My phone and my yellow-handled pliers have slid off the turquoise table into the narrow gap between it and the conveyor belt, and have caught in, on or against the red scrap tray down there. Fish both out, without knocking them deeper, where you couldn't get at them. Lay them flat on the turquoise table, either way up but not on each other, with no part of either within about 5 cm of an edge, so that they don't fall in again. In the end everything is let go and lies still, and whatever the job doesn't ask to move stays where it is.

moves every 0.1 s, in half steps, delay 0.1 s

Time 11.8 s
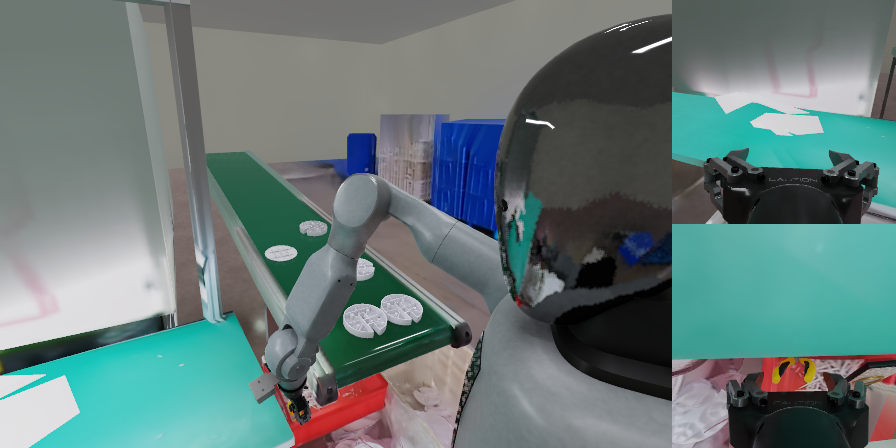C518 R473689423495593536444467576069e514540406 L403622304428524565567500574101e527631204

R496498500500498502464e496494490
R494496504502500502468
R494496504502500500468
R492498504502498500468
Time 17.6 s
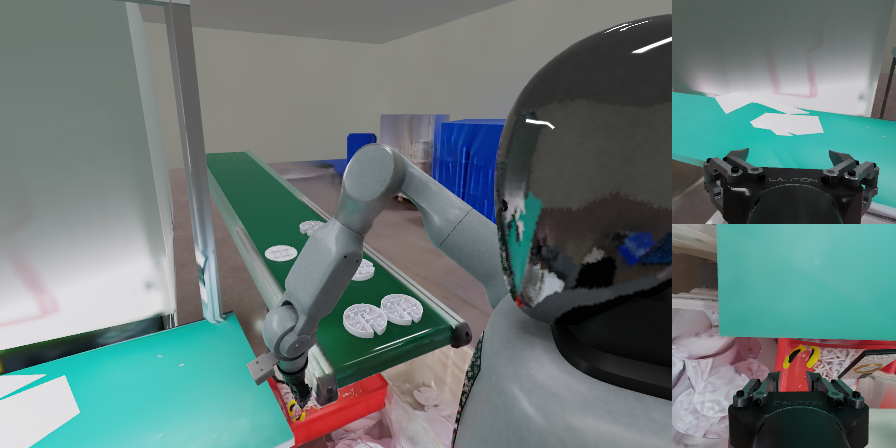C518 R475672418498595532444472578033e519526401 L403622304428524565567500574101e527631204

R482486514
R484488512
R484488512
R484488512e506500510
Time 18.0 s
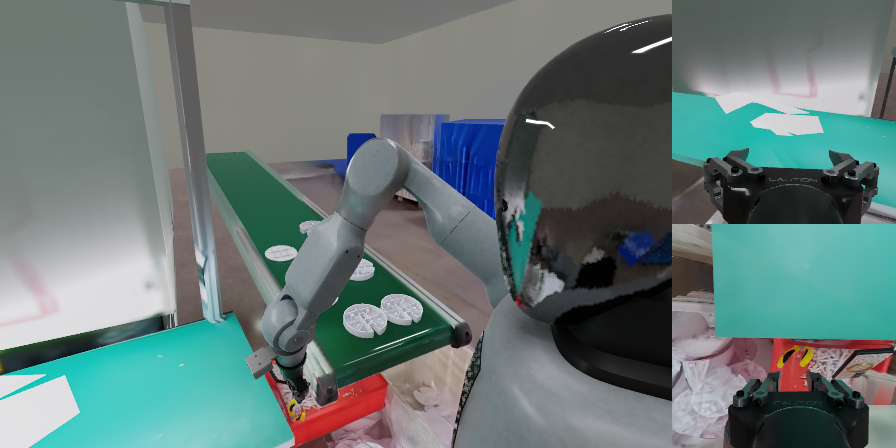C518 R474671418497594533444471578033e520524401 L403622304428524565567500574101e527631204

R488490510
R492494506
R496496504
R496498504
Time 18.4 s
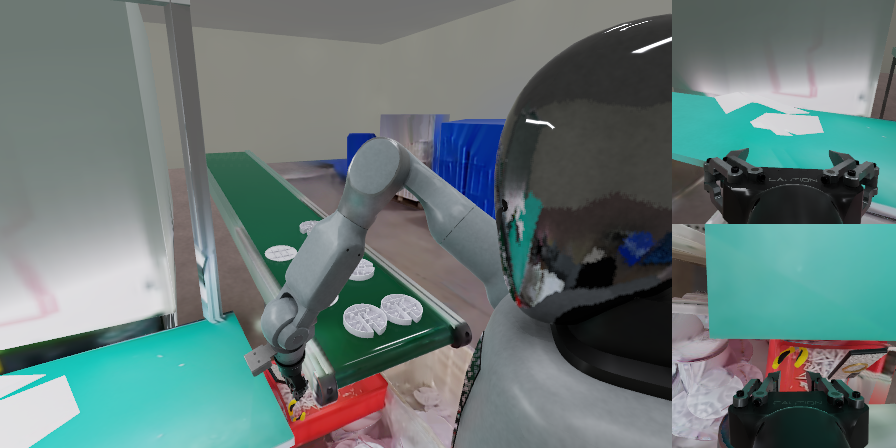C518 R473670419496594534445470578033e521524402 L403622304428524565567500574101e527631204

R498498502
hold
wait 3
R494506508506498504500
R488510514510498506500
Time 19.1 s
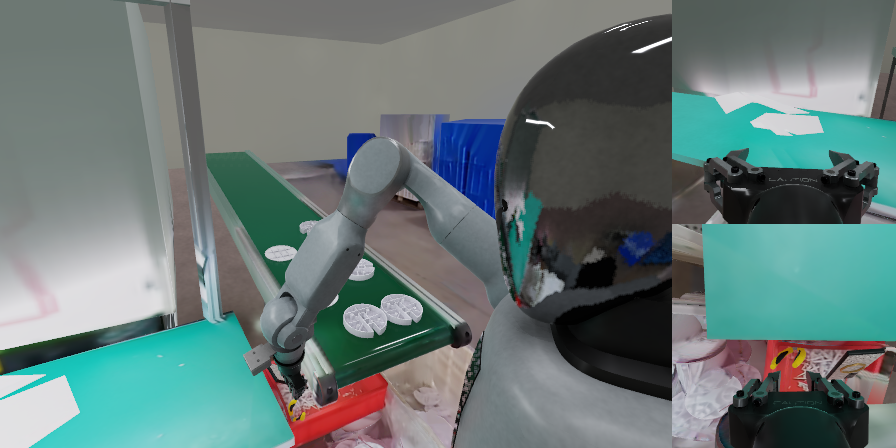C518 R471670421494593536445467577033e520524401 L403622304428524565567500574101e527631204

R494516508510498506500
R498512504506498504500e486504482
R502510504504498502500e488502484
R498508510506498502500
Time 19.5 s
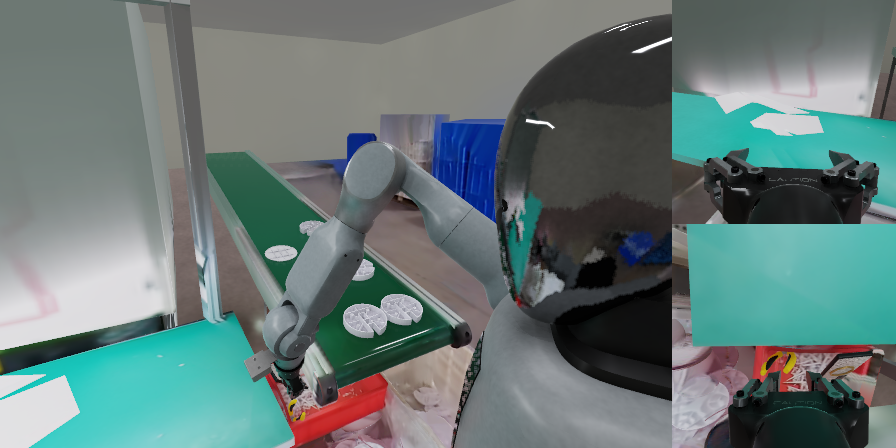C518 R470672422490591540446461574033e518526400 L403622304428524565567500574101e527631204

R496508510508498504500
R496512508508498504500
R498510506506498504500
R502508504
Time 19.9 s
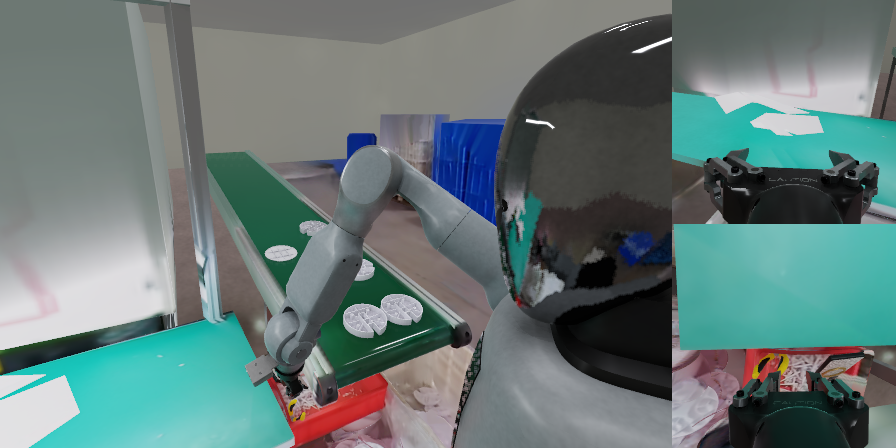C518 R468673424485588545446455571033e517527398 L403622304428524565567500574101e527631204

R504504502
R504504500
R504502500
R504502500
R504502500
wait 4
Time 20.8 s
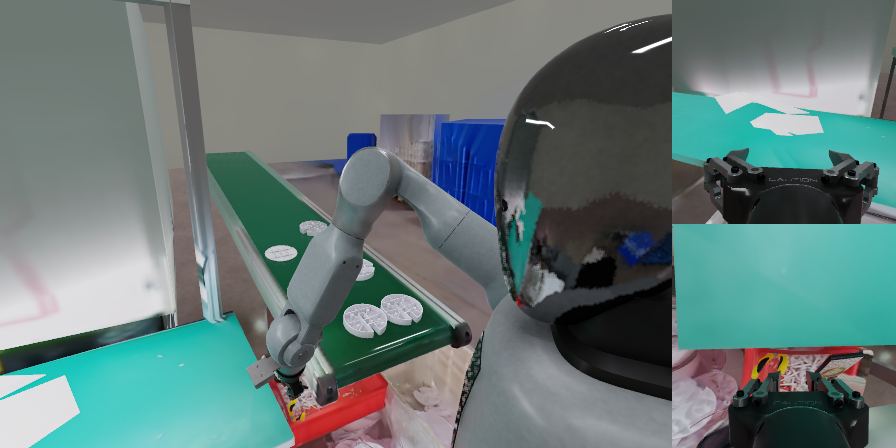C518 R469673424486588545446455571033e516527398 L403622304428524565567500574101e527631204

R506504496500500498500
R510508492
R512512490498500496500
R512512490
R504514498e500514516
